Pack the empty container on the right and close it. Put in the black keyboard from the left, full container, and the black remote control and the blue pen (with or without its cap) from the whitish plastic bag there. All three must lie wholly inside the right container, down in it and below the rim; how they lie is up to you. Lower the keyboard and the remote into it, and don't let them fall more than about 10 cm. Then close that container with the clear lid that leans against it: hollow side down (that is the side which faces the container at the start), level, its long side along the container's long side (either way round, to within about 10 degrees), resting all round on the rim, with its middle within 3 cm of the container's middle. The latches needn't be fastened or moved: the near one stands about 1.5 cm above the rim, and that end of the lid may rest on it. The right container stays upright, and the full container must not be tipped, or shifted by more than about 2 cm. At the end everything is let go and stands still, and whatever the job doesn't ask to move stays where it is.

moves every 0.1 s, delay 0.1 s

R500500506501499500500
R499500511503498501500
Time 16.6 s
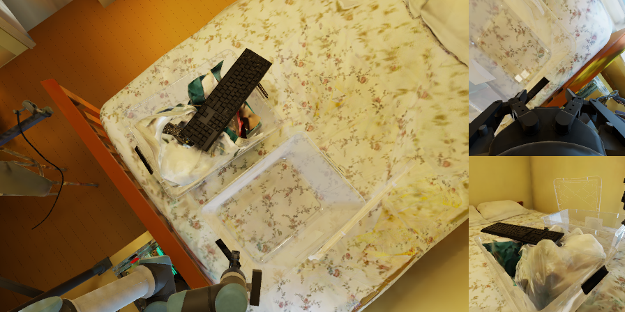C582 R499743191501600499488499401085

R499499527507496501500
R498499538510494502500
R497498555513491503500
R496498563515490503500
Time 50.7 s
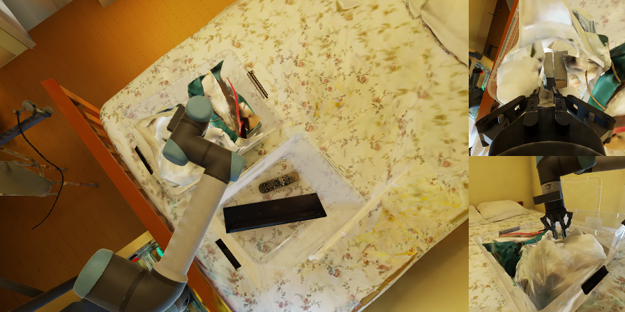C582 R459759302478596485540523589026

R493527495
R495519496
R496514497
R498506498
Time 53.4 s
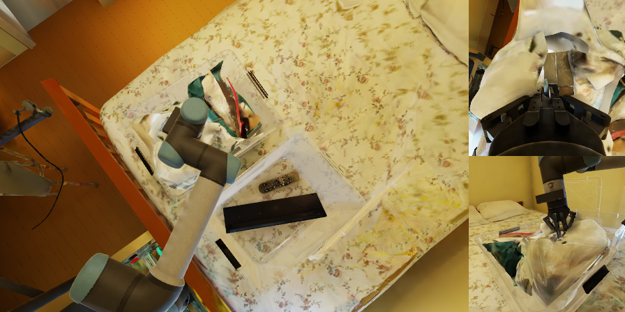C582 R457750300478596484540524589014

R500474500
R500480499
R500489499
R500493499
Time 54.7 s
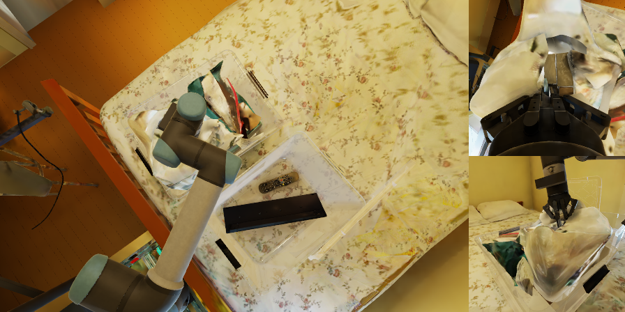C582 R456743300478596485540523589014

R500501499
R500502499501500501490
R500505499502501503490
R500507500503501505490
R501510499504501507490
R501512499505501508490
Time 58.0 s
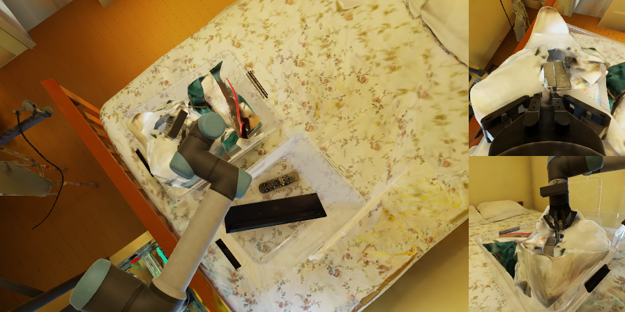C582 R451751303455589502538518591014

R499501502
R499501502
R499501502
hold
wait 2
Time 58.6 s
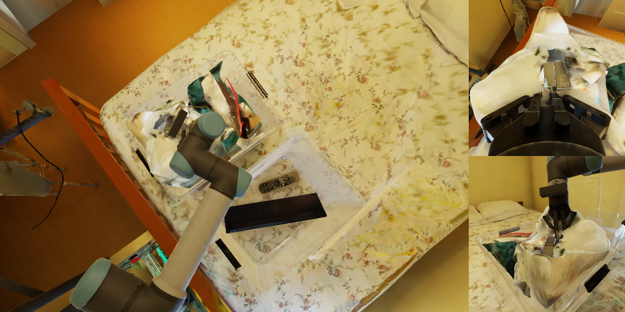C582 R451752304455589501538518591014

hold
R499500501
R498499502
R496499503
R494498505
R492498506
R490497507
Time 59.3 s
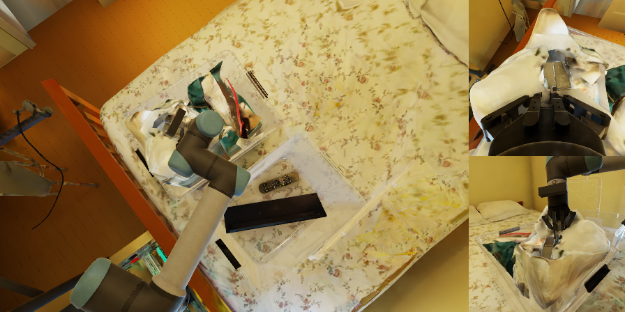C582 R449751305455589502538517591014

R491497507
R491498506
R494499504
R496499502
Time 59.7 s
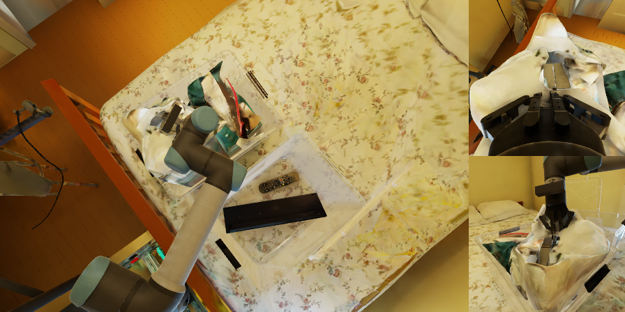C582 R446750307455589502538518591014

R499499501
hold
hold
hold
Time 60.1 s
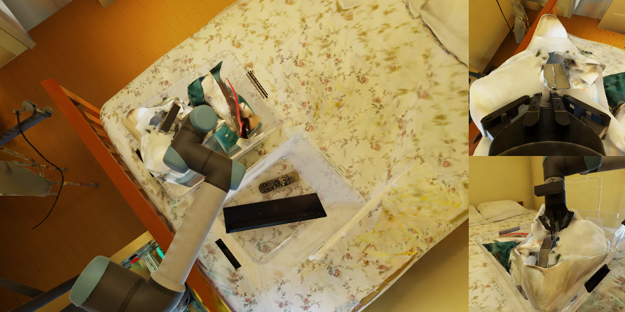C582 R446750308455589502538518591014

hold
R500499500
R500498500500501502490
R500497500501501503490
R501496500502501505490
R501495499502501505490
R501494499502501505490
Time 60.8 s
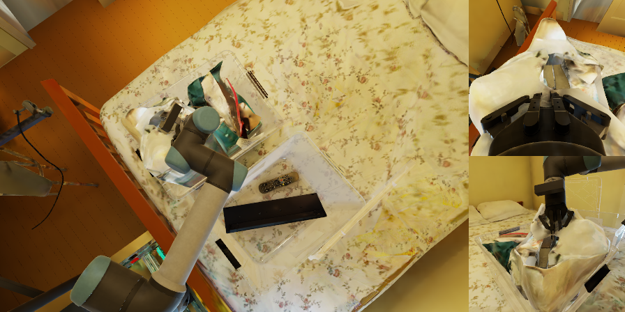C582 R446749308450587504538518591014

R501495498502501504490
R501496498502500503490
R501496498
R501496499
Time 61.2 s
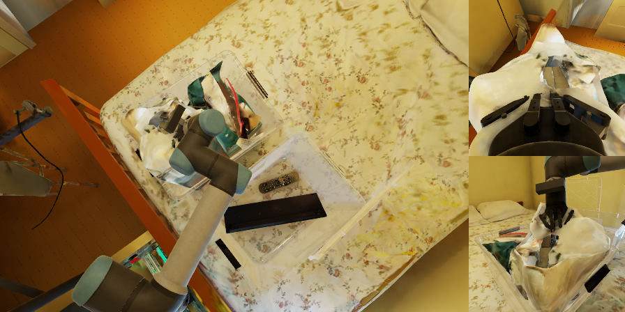C582 R445748308447584505537518591014

R501497499
R501498499
R501498499
R501498499
R501498499
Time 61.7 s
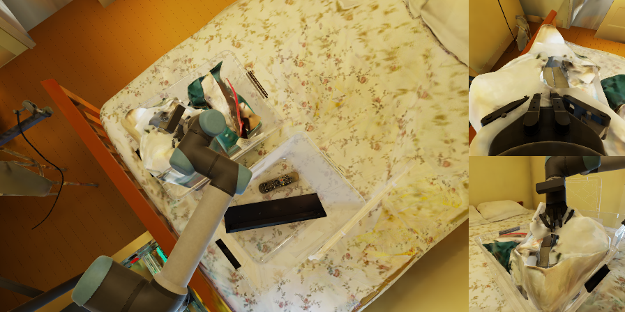C582 R446748308447584505537518591014

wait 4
R501499500
R502499499
R503497498
R505496496
R507495495
R509494494
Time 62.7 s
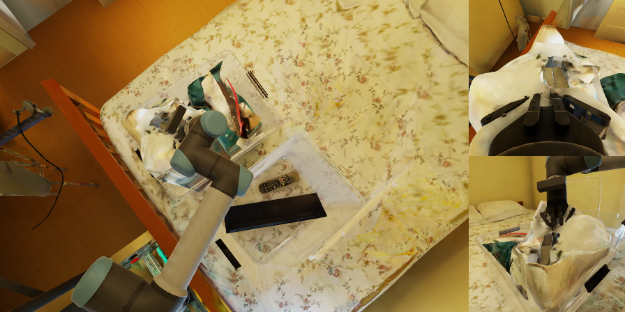C582 R447747307447584506537518591014

R510494493
R510493493
R511494493
R510495493
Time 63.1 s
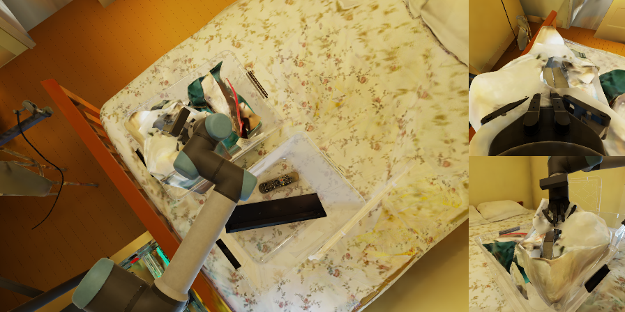C582 R451745304446584506537518591014

R511497492
R511498492
R510501492
R508503493500501501490
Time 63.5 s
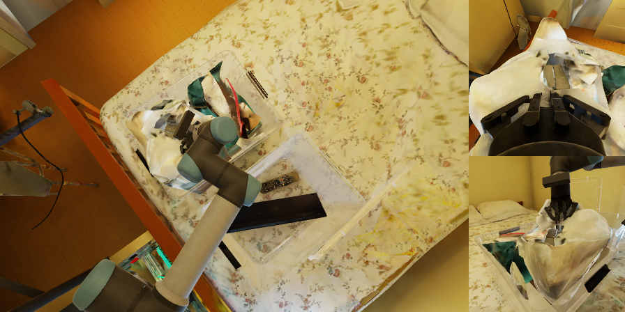C582 R455744302447584506538517591014

R506506494501501503490
R505509496501501504490
R504511497502501505490
R503513498502501505490
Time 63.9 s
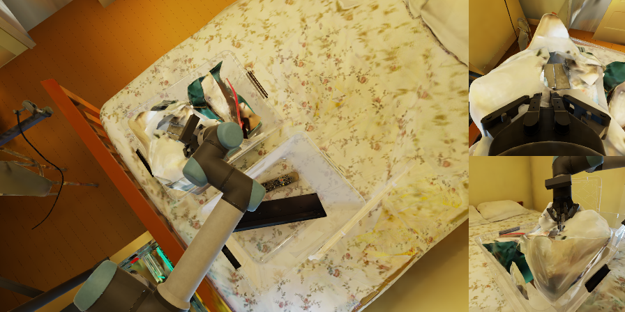C582 R456746300443582508538517591014

R503514498502501506490
R503514499502501506490
R503515499501501506490
R503516499501501505490
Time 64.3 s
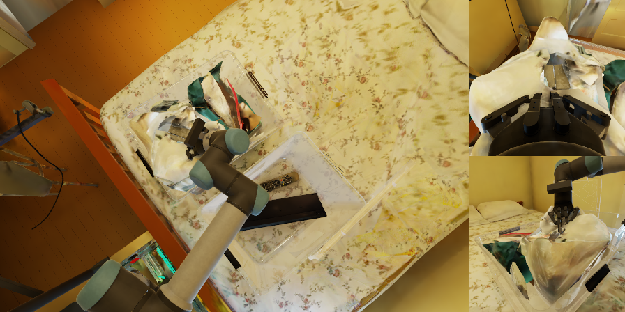C582 R457750300438577512538517591014

R502515498501501505490
R502514498501501504490
R501511498500500503490
R501509499500500502490
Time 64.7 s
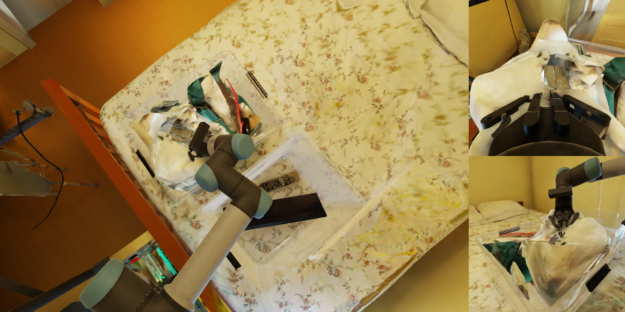C582 R458753299434574514538517591014

R501507499
R501506499
R501505499
R501505499
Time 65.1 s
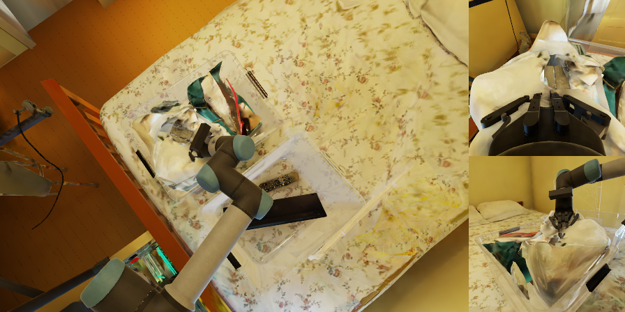C582 R458754299434573514538517591014

R501504500
R500503500
R500502500
R500502499
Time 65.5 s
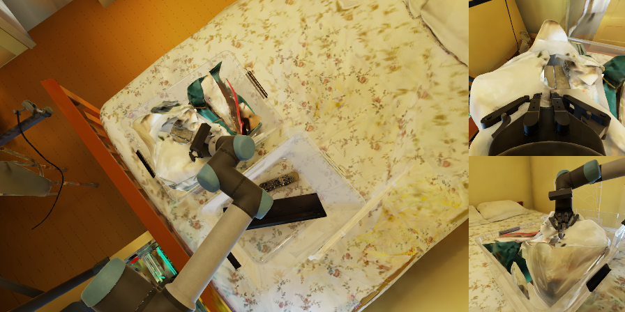C582 R458755299433573514538517591014

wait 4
R500501500499500500514
R500501500499500500510
R500501500499500500510
hold
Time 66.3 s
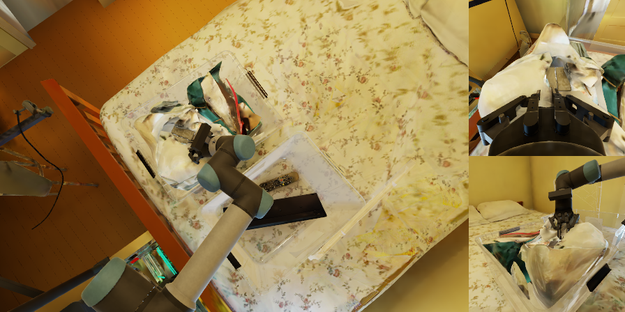C582 R458755299433573514538518591024

hold
hold
hold
hold
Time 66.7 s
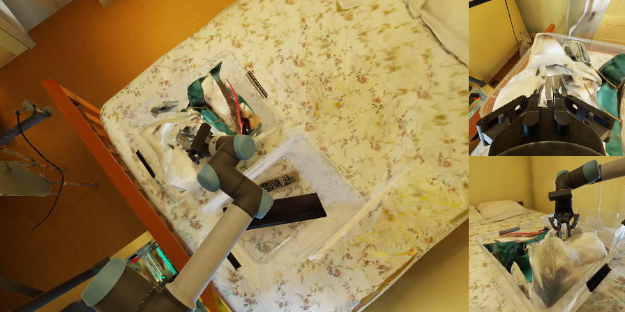C582 R458755299433573513538518591024

hold
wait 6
R501500500500499498500
R502499500499499497500
R504498499496498492500
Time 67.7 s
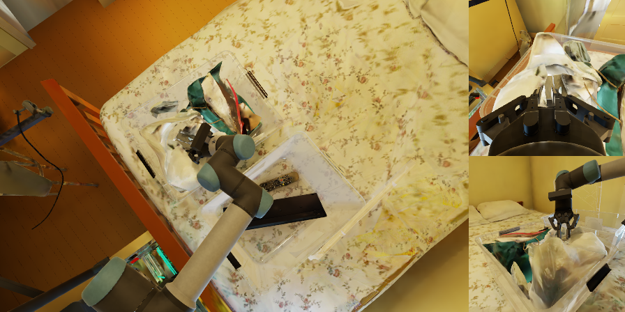C582 R458755299435575512538518591024

R506498499494497488500
R509497499491496483500
R511497499491495480500
R512496498490495478500
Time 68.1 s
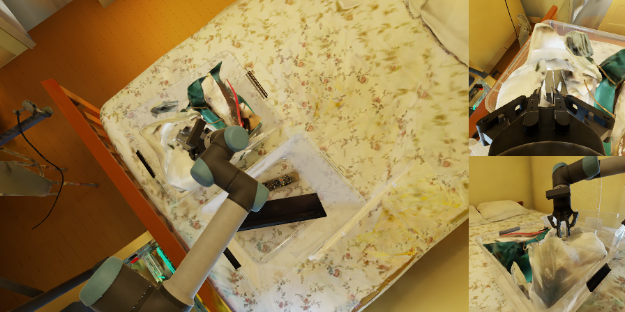C582 R461754298449586502537520591024

R511496498490495478500
R510496499490496481500
R508497499492496484500
R506499499494497489500
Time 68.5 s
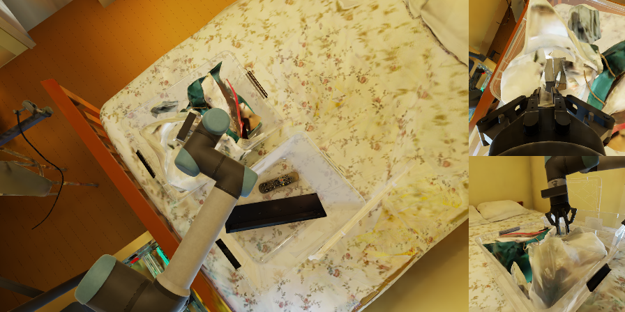C582 R465753298472595488537522590024

R504499499496498493500
R502499500498499497500
hold
hold
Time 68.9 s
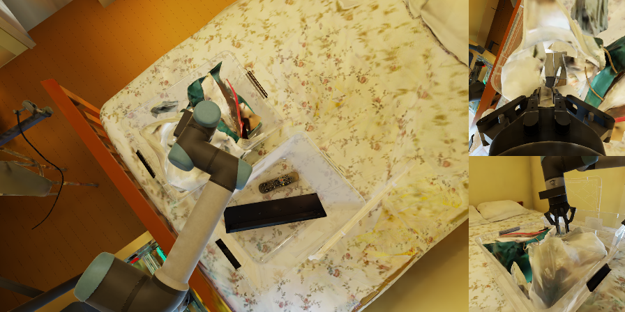C582 R466752297479596484537523590024

hold
R499503500
R499505500
R497512498
R496516497500501500500
R495523496
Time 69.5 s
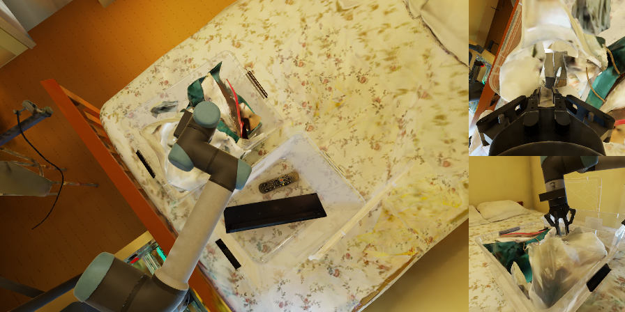C582 R465756297479596484537523590024

R494525496
R494525496
R494522496
R495515497
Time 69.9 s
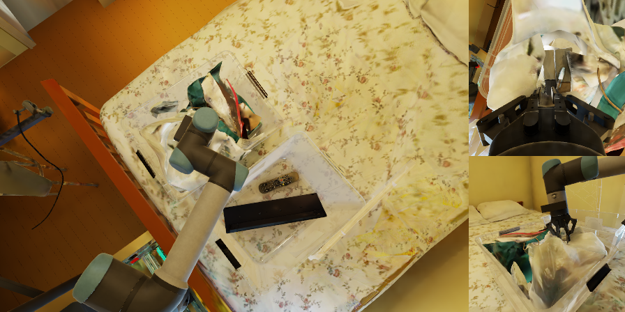C582 R463765296478596484537523590024

R496511497501501500500
R497505498
R499502499
hold
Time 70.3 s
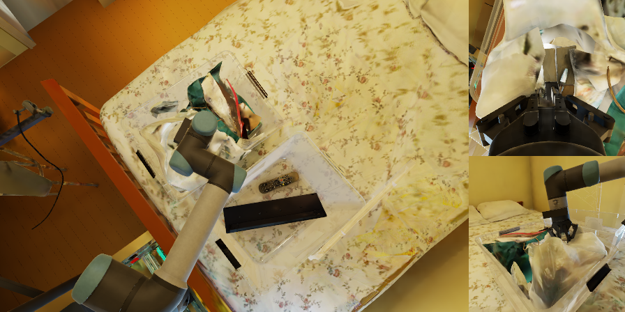C582 R462769295478596485538523590024

hold
R500499499500500500476
R500499499500500500476
R500499500500500500478
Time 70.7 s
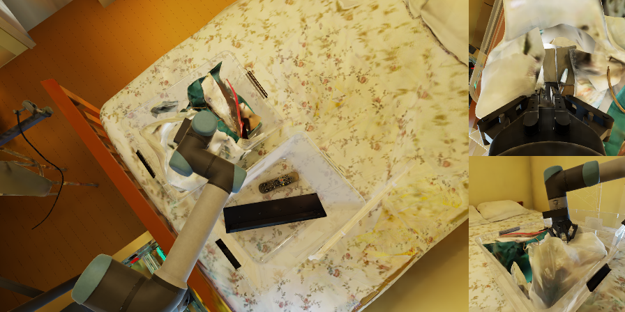C582 R462769295478596485538523590012

R500500499500500500488
R500500499500500500490
R499500499500500500494
R499500499500500500494
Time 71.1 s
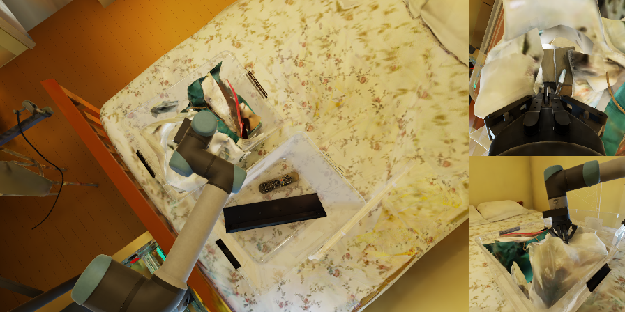C582 R462768295479597485538522590005

R499500499500500500495
R499501498
R499501498
R499501498
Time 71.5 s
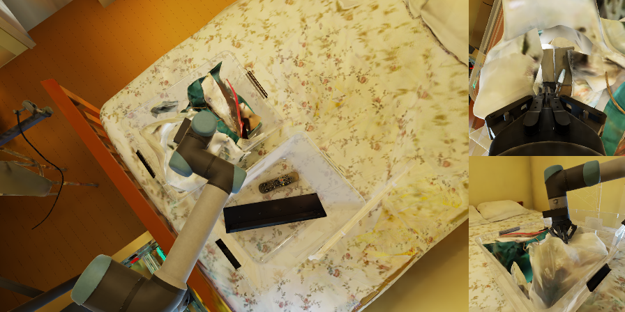C582 R462768296479597486538521590004

R499500498
R499500498
R499501498
R499501498
R499501498
R499501498
R499501498
R499500498
R499501498
R499501498
R499501498
R499501498
R499501498
R499501498
R498501498
R498500499
R496500501
R495500502
R494501504
R494501506
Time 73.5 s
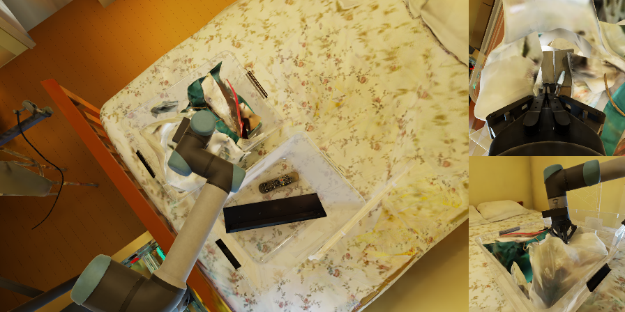C582 R461768296479597486538522590001

R493501507
R493500507
R494500506
R495500506
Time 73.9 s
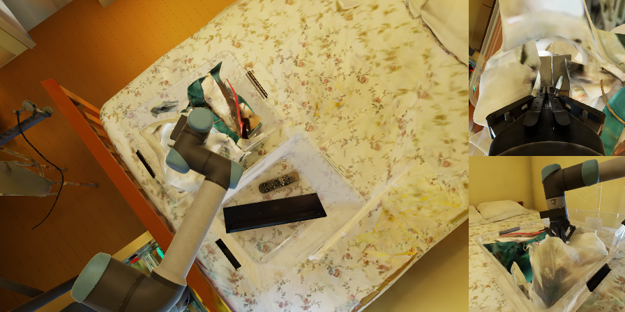C582 R459768299479597486538522590001

R496501504
R497501503
R498501501
hold
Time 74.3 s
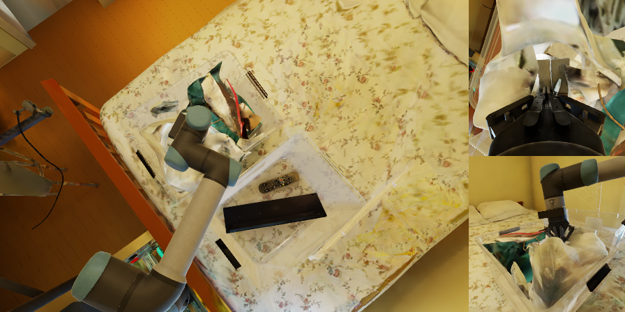C582 R458768300479597486538522590001

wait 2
R499501501
hold
R498501502
R496500503
R494500505
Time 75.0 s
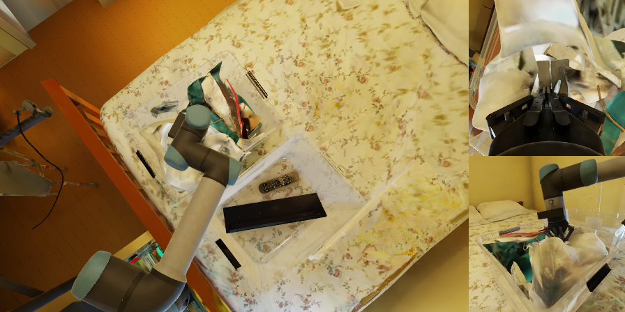C582 R457768300479597485538522590001

R493500505
R493501505
R493500505
R493500506
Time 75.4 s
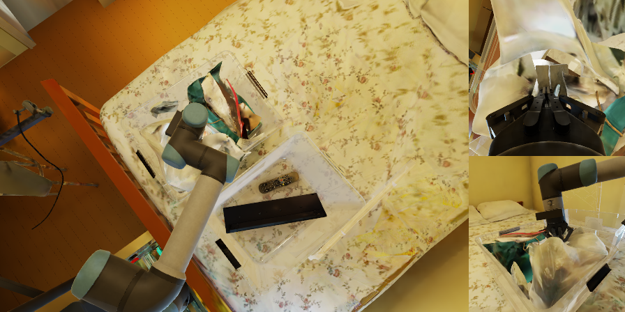C582 R455768302479597485538522590001

R493500506
R493500506
R493500506
R494500505
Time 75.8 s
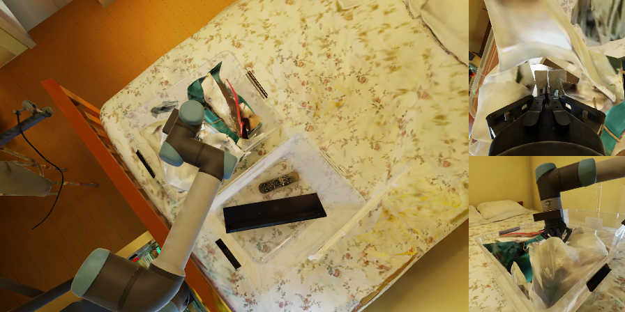C582 R452768304479597485538522590001

R495500504
R497500503
R498500502
hold
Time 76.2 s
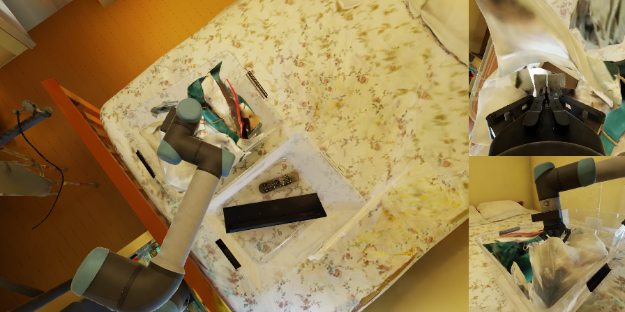C582 R451768305479597485538522590001

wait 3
R499501501
hold
R498501502
R497502503
R495502504
R494503504
R492503505
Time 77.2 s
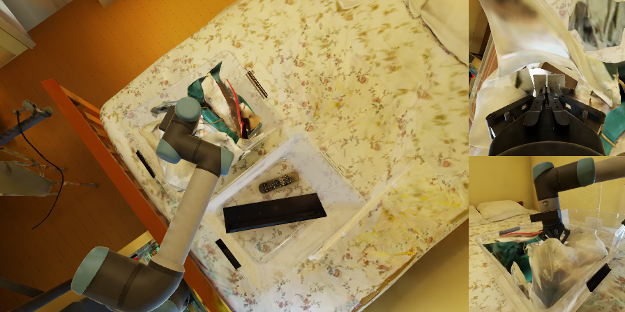C582 R450768307479597486538522590001

R491504505
R490504506
R489505505
R488506506
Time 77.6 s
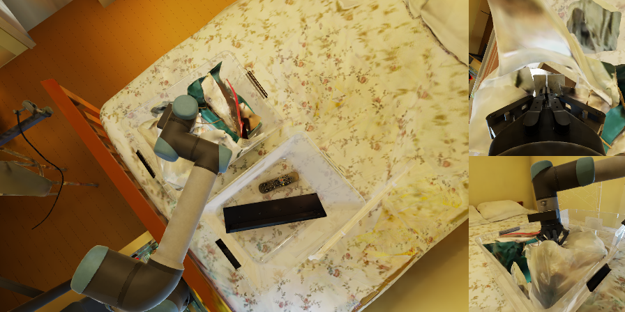C582 R448767309479597486538521590001

R488506505
R489506504
R489506503
R491507502
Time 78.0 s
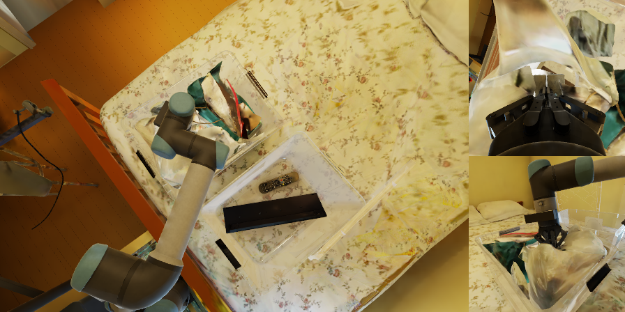C582 R446767311479597487538521590001

R492507501
R495506499
R495506499
R496506498
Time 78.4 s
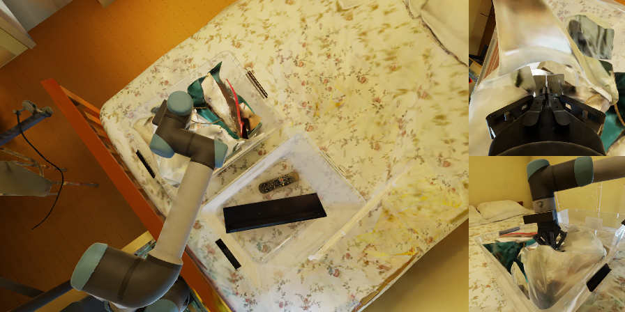C582 R445767311479597486538521590001

R496506499
R496506498
R496506498
R497506498
R497506498
R497506498
R497506498
R497506498
R497506498
R497506498
R497506498
R498506497
R500505496
R501505495
R503505493
R505505492
R507504492
R507503493
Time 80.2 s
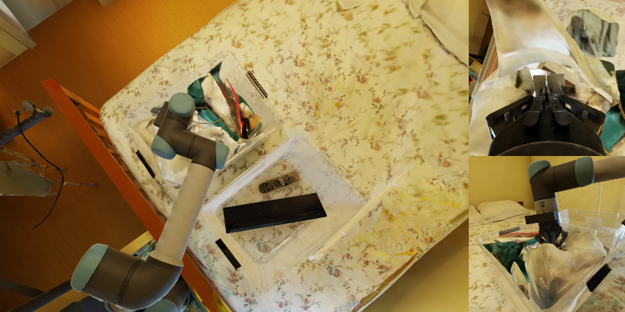C582 R446768309479597486538522590001

R508503493
R509502493
R509501493
R509499494
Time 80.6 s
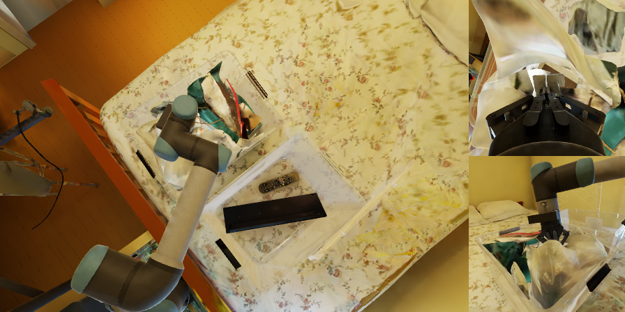C582 R448768307478596485538522590001

R508496495
R508492496
R508487496501502499499
R509482497502504497499
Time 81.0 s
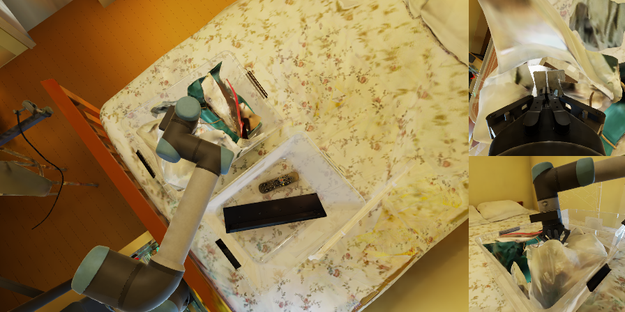C582 R450767306478596485538523590001

R511477498504507495499
R514474498505509494499
R516472498507511492514
R518472498507513491506
